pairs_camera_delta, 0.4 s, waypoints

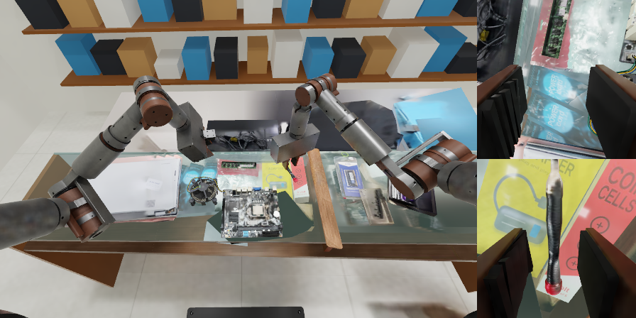R 180 15 801, 4 62 78, 91 -34 23, 28. L -99 -33 722, 33 40 86, 18 86 -47, 35. Base. Head 0 52. Camera 684, -3 -62 -78

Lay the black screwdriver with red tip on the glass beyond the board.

R: position x=+37 y=-18 z=-65 rotation rx=+7.3 ry=-2.8 rz=+1.9 | L: position x=+0 y=+0 z=+0 grip=+1 | base forward=+0 left=+0 turn_left=+0.0 | head pan=+0.0 tilt=-0.1
